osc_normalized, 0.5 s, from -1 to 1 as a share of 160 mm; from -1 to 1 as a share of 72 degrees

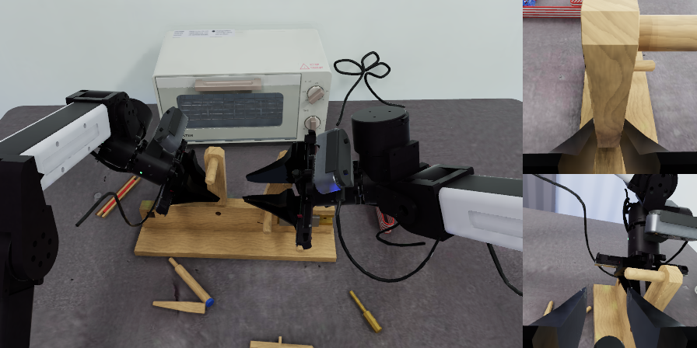R 353 29 210, 20 95 -25, 97 -16 19, 32. L 450 99 103, -7 -82 -57, -100 8 1, 18. Camera -38 32 606, 73 -3 -69, -3 -100 0

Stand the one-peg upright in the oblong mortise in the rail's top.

[0.000, 0.000, 0.000, 0.000, 0.000, 0.000, 0.26, -0.006, 0.007, 0.005, -0.008, -0.002, 0.000, 1.00]
